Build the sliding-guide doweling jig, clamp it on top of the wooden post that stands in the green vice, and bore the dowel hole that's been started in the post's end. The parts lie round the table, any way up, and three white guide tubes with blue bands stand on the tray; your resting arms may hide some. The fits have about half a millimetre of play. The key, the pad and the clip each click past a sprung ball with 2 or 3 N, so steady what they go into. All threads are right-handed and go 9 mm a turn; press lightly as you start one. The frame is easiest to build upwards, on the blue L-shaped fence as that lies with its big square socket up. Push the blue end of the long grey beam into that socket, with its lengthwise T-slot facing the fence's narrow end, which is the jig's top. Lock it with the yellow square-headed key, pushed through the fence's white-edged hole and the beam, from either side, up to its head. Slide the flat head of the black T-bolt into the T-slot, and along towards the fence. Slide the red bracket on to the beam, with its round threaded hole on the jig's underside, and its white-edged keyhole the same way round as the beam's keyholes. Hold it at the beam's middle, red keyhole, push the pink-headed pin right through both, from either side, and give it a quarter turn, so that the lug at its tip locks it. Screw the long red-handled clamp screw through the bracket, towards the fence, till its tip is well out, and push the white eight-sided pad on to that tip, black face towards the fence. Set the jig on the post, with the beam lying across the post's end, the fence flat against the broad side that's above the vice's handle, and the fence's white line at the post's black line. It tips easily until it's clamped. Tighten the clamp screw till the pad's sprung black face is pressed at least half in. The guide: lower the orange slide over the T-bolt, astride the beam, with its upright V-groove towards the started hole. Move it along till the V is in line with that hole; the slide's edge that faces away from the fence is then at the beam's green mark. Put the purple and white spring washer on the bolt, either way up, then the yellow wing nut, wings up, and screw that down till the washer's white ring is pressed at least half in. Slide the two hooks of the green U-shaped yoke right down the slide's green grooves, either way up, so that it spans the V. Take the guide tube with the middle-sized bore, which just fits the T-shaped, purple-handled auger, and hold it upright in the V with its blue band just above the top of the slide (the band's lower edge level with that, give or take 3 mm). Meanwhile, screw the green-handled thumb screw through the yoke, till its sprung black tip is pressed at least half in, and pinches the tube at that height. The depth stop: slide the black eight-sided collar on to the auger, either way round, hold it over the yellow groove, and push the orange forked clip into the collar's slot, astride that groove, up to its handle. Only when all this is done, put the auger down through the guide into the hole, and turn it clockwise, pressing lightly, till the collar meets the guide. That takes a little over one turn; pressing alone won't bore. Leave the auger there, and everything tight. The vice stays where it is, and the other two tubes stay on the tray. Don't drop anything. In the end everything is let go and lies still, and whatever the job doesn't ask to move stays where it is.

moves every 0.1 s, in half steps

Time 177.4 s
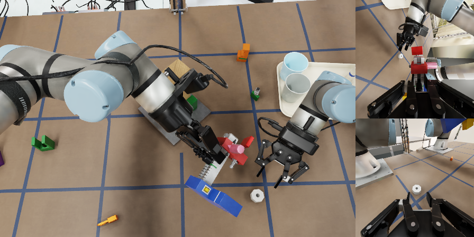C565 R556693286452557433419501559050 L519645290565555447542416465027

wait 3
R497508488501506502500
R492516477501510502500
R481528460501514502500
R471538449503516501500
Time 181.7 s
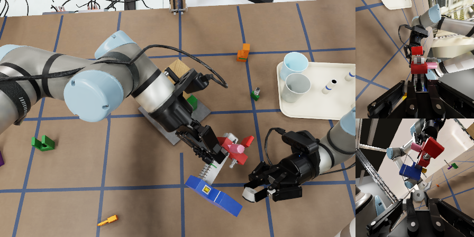C565 R537665274410479461458566562034 L519645290565555447542416465027

R438416519386540523490
R440428525419528515490
R453446524453516509490
R463462520474508505490
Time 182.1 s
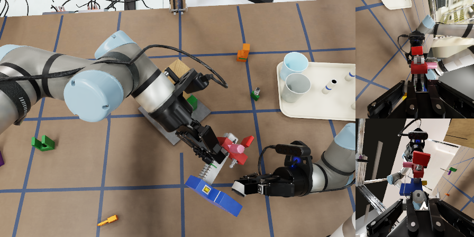C565 R530656277409461485459583538034 L519645290565555447542416465027

R474478512487504502490
R486486507
R493492504
R497496502
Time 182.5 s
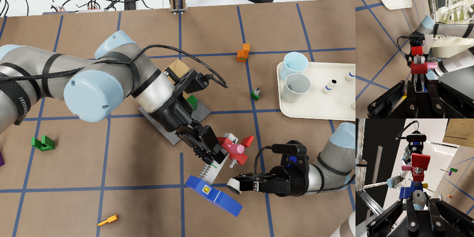C565 R528654278409460488458584535034 L519645290565555447542416465027

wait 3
R493492504
R488486508499500503490
R478478517
R469470523499500506490
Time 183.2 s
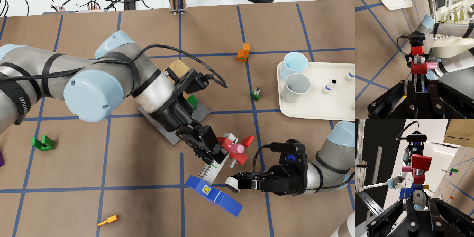C565 R526652279409460488458584535034 L519645290565555447542416465027

R467468527497500507490
R470468527496500505490
R481476525
R491484523
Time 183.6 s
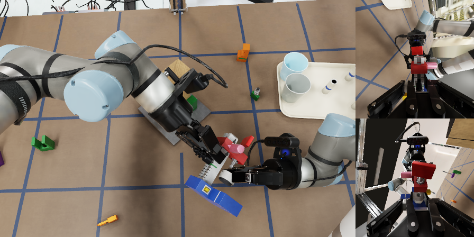C565 R523648282410457489456583534034 L519645290565555447542416465027

R498492518
R502496513
R503500508
R502500506
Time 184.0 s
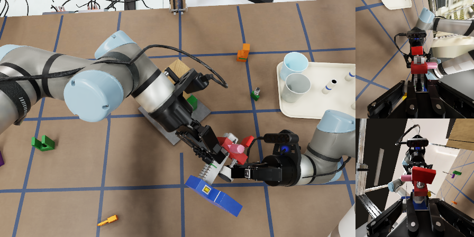C565 R523647284410457489456583533034 L519645290565555447542416465027

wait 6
R501502502
hold
R502502503
R502502503
R505500504
R505500504
R506500506
R506500506
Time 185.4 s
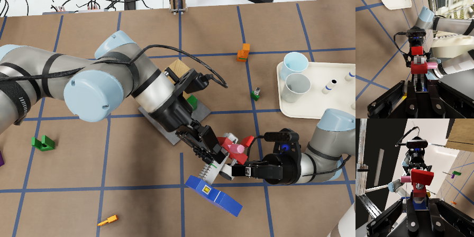C565 R523648285410457489456583533034 L519645290565555447542416465027

R505500504
R503500505
R504500507502500499490
R503500505
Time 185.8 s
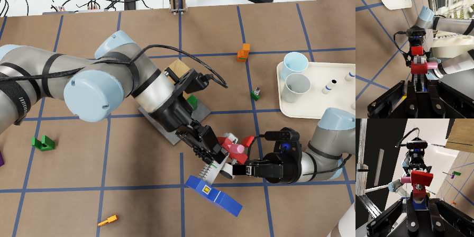C565 R524648285410457489456583533034 L519645290565555447542416465027

R503500505
R505500504502502499490
R505500504
R506502506
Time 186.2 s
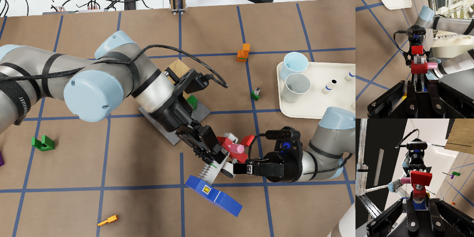C565 R524648286410458489456583534034 L519645290565555447542416465027

R503500505
R503500505
R503500505
R503500505
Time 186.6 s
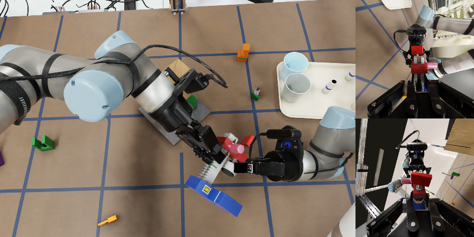C565 R525648287410458489457583534034 L519645290565555447542416465027

R503500505
R503500505
R503500505
R504500507
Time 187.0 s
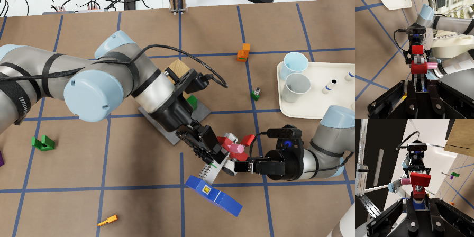C565 R525648287410458489457583534034 L519645290565555448542416465027

R504498507
R504498507
R503498505
R503498505
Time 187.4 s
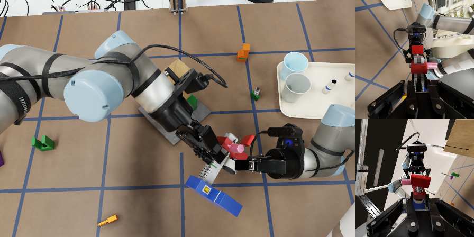C565 R525648288410458489457583534034 L519645290565555448542416465027

R504500507
R503500505
R504500502
hold
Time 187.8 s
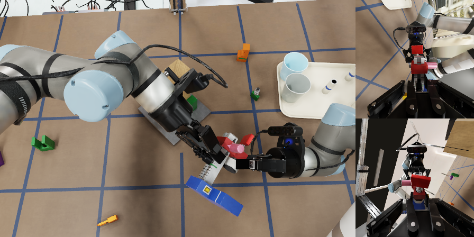C565 R526648289410458489457583534034 L519645290565555448542416465027

hold
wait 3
R500500500502500499514
R500500500502500499512
R500500500502500499512
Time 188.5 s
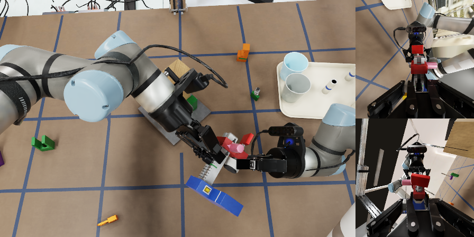C565 R526648289410458489457583534035 L519645290565555448542416465027

R498500501502500499512
R498500501502500499510
hold
hold
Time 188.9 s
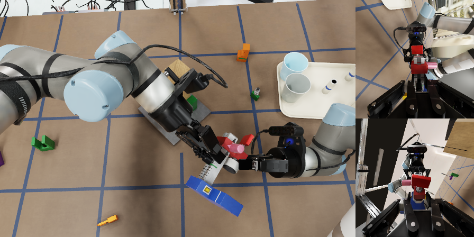C565 R526648289410459489457583535046 L519645290565555447542416465027

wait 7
R507502500
R514504500
R541518504
R565530507
R588540509 L497496514504512507490
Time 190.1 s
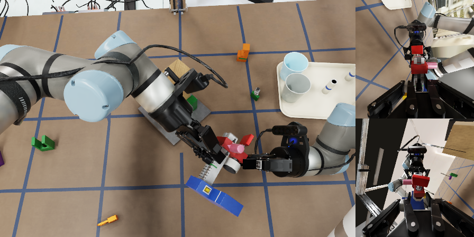C565 R530649289410459489458583535046 L519645290565555447542416465027

R603548511 L493492529506524513490
R593544510 L483476562517552525490
R580538509 L475462589526576536490
R552518506514512507484 L468444610538598542490
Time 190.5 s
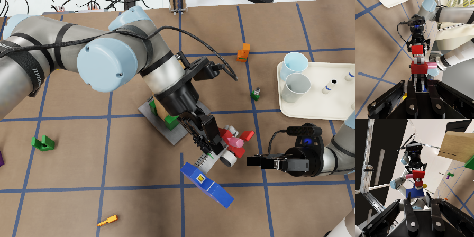C565 R541654290410459489457583536046 L518642296549564441542423452027

R529498504529522512484 L461432626548612543490
R512470504562544524484 L458422636557620539490
R498448504590564534490 L454418641562626536490
R491430504610584535500 L452422645567628525490
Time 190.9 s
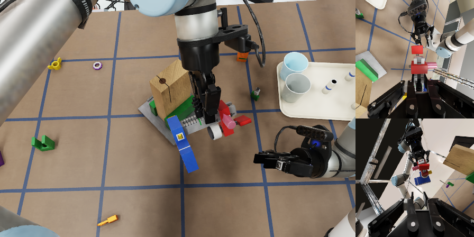C565 R543652291412453493458569559030 L513634312508582444521443420027

R486420504623598536500 L451426647572630517490
R483412507628612530500 L451444650574632506490
R481408508633624527500 L450458653577634497490
R482402512639636521500 L453482646570628487490
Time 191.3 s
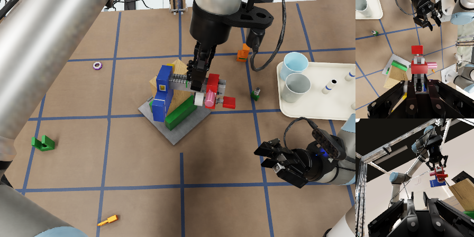C565 R541644291417444500479532592030 L507627330482595475474471408027

R481400515638642516500 L454500636566622480490
R483414514618626511500 L465506600548588485490
R482410519622638503500 L470514575536568486490
R482404527626650495500 L475516557527552490490
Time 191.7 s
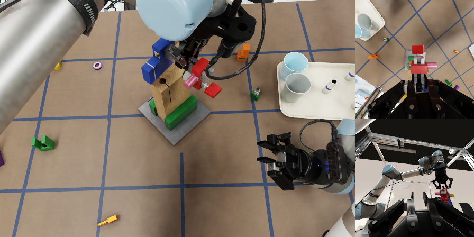C565 R540635293423437509517493598030 L502628343485599504436493423027

R482402534627656485500 L482514538516534492490
R485416532609638483500 L488510525511522495490
R484412537612648474500 L493504514505512497490
R483414547614654463500 L496502508503506498490
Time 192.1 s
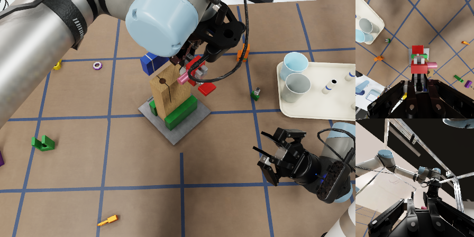C565 R538628295427434519554461575030 L501630346488599511428499431027

R485428543597634465500 L498500504
R484430552598640456500
R485442546582618460500
R484448559586626448500
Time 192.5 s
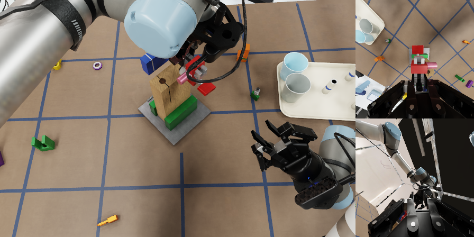C565 R537621299431434529572438530030 L501630347489599511427500431027

R481456565587628442500
R483466562574612446500
R480480571580618432500
R477490578580620425500
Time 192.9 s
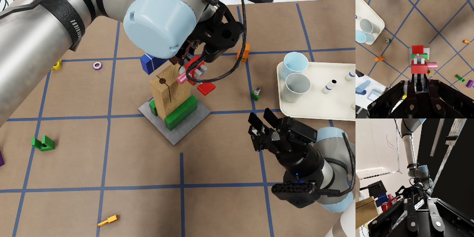C565 R535617305433437540562424483030 L501630347489599512427500431027

R479498569568602433500
R477516573576608419500
R473530575576610409500
R477532563564592419500
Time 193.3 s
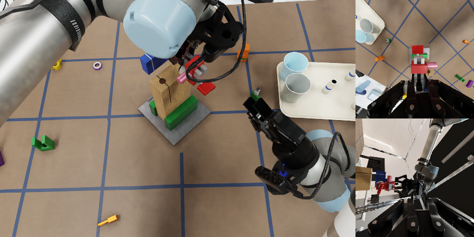C565 R533617312435442549528421445030 L501630347489599512427500431027

R474548563571596405500
R472558562575598395500
R475552550563580410500
R473562547568582397500
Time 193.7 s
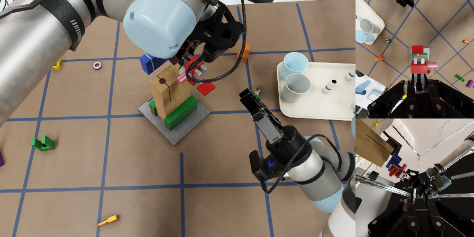C565 R530621318435450558482436425030 L501630347489599512427500431027

R472570545572582388500
R477560534560568405500
R473570532567566391500
R472578530573564379500
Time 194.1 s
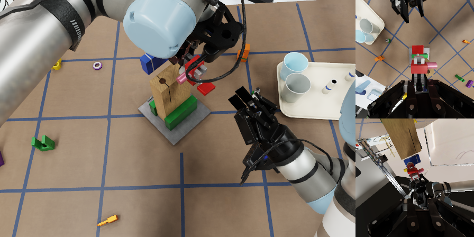C565 R528628322436460565442471424030 L501630347489599512427500431027

R470584527581560365500
R466592525587558353500
R467596522592552345500
R471582517580540368500
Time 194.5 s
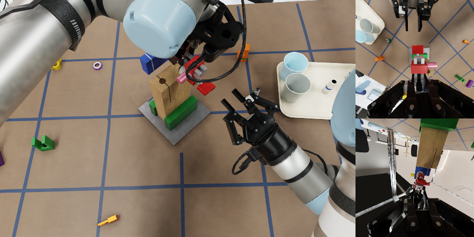C565 R525635325434471570425520437030 L501630347489599512427500431027

R469588515585536357500
R469590515588530355500
R468592514591524351500
R472582512580518368500
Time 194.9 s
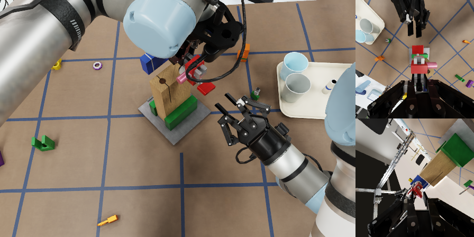C565 R522643327432483571440568459030 L501630347489599512427500431027

R475574509571512383500
R481558508555508409500
R486542504539504436500
R492526503522502461500
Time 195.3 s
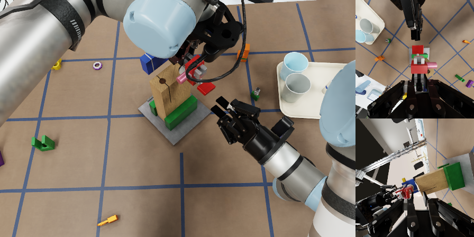C565 R520650328431493572471594480030 L501630347489599512427500431027

R496516501511500481500
R497508499503500491500
R500506500
R500504500
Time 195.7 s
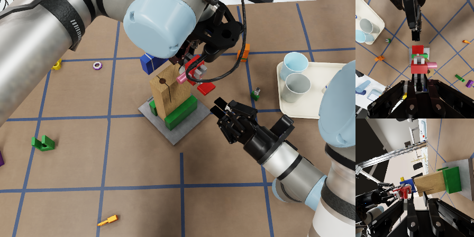C565 R519651328430495571477596483030 L501630347489599512427500431027

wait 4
L500502500
L500504500
L500506500
L500508500
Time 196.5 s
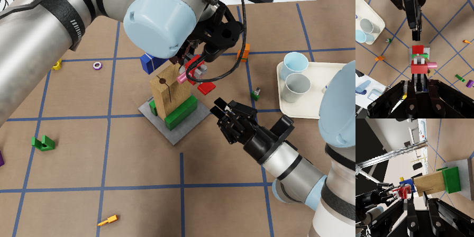C565 R519651328430496571477596483030 L501630347489599512427500431027

L500510500
L500510500
L500510500
L500510500
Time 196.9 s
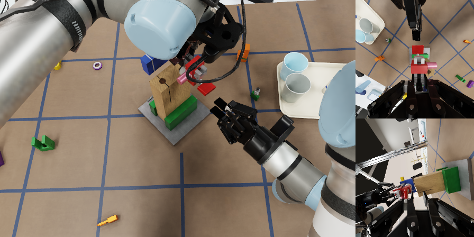C565 R519651328430496571477596483030 L501631347489599512427500431027

L500510500
L501510497
L501510497
L501510497
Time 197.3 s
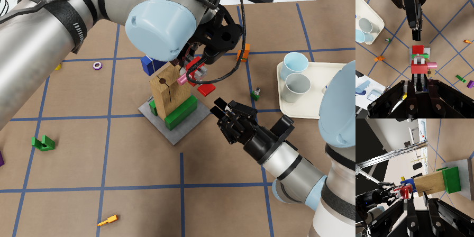C565 R519651328430496571477596483030 L501632347489599512427500431027

L502510499
L502510499
L502510499
L499510498
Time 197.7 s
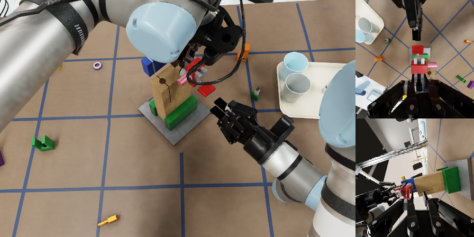C565 R519651328430496571477596483030 L501632347489599512427500431027

L499510498
L499510498
L499510498
L499510498
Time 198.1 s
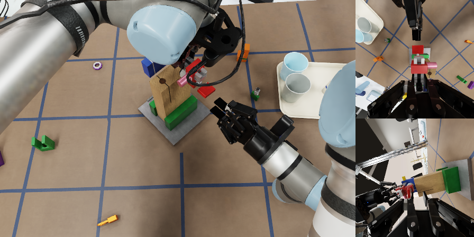C565 R519651328430496571477596483030 L501633347489599512427500431027

L499510498
L500510500
L500510500
L500510500
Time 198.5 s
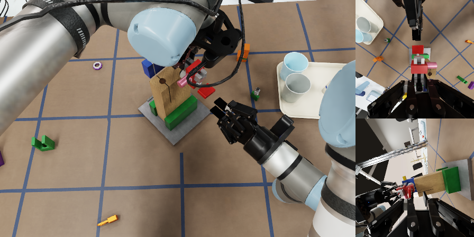C565 R519651328430496571477596483030 L501634347489599512427500431027

L499512498
L499512498
L499512498
L499510498
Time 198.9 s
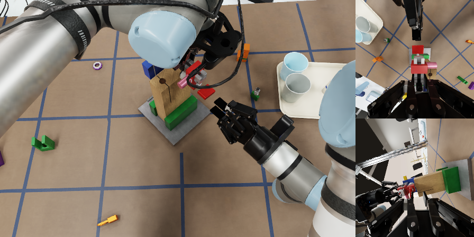C565 R519651328430496571477596483030 L501635347489599512427500431027

L499510498
L499510498
L499510498
L500510500
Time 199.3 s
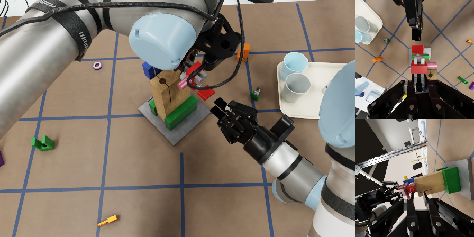C565 R519651328430496571477596483030 L501636347489599512427500431027

L500510500
L500512500
L499512498
L499512498
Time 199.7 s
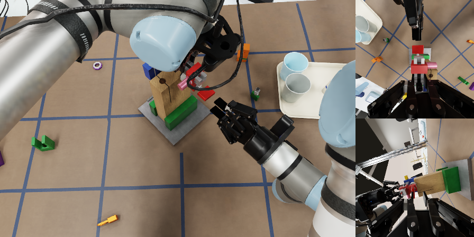C565 R519651328430496571477596483030 L501637347489599512427500431027

L499510498
L499510498
L499510498
L499510498
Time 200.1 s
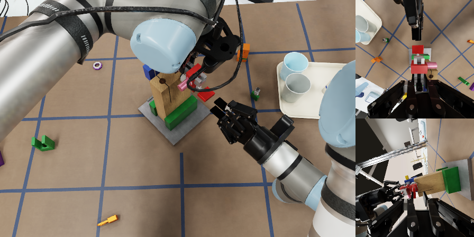C565 R519651328430496571477596483030 L501638347489599512427500431027

L499510498
L500510500
L500510500
L500510500
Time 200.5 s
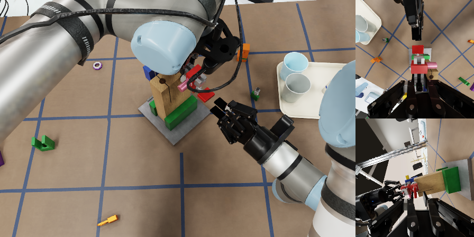C565 R519651328430496571477596483030 L501639347489599512427500431027

L499510498
L499510498
L499512498
L499512498
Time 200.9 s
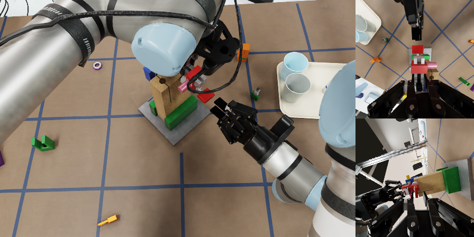C565 R519651328430496571477596483030 L501640347489599512427500431027

L499512498
L499510498
L499510498
L499510498
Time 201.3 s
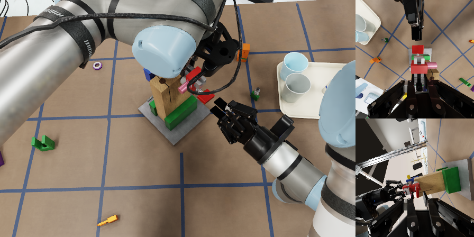C565 R519651328430496571477596483030 L501641347489599512427500431027

L499510498
L500510500
L500510500
L500512500
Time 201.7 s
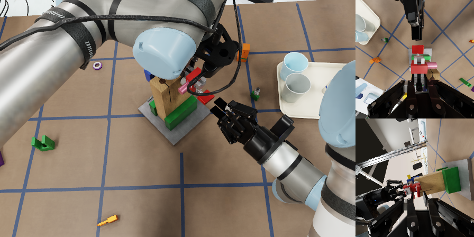C565 R519651328430496571477596483030 L501642347489599512427500431027

L499510498
L499510498
L499510498
L499510498
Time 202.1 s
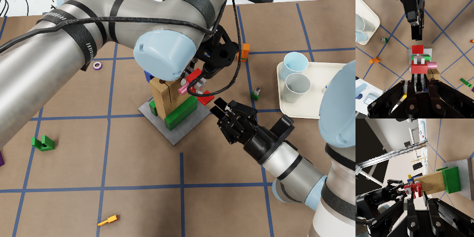C565 R519651328430496571477596483030 L501643347489599512427500431027

L499510498
L499510498
L499510498
L499510498
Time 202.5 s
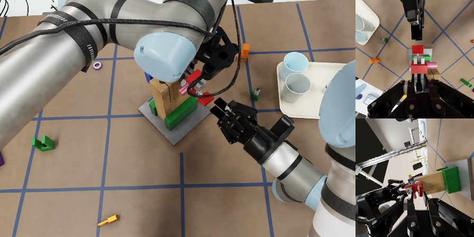C565 R519651328430496571477596483030 L501644347489599512427500431027

L499510498
L499510498
L499508498
L500508500
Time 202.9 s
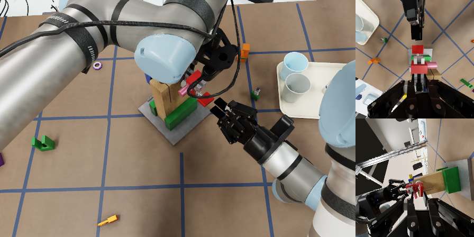C565 R519651328430496571477596483030 L501645347489599512427500431027

L500508500
L500508500
L499508498
L499506498
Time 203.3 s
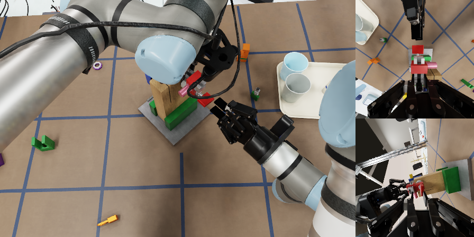C565 R519651328430496571477596483030 L501646347489599512427500431027

L499506498
L499504498
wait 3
L501502497
hold
L502502496
L502502496
L504502495
L500500500
hold
L500498500
L499496498
L499494498
L499494498
L499494498
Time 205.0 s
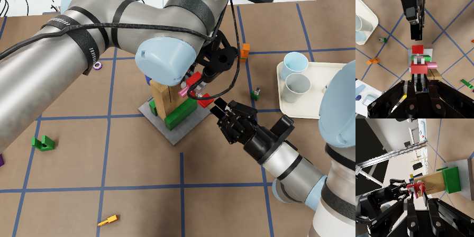C565 R519651328430496571477596483030 L501646347489599512427500431027

L501494497
L501494497
L502494496
L503494498
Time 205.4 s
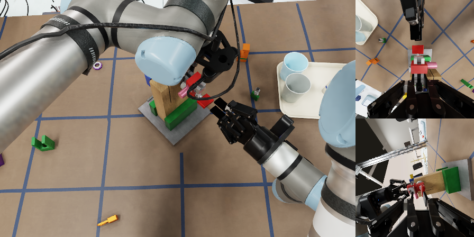C565 R519651328430496571477596483030 L501646347489599511427500431027

L503494498
L500500500
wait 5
L500500500
L503500501
hold
L504500499
L504500499
L504500499
L506500498
L506500498
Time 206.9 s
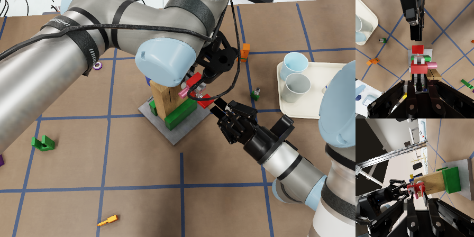C565 R519651328430496571477596483030 L501646346489599512427500431027

L504500499
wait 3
R497508502502502496500
R492516503503504493500
R479522516505508489500
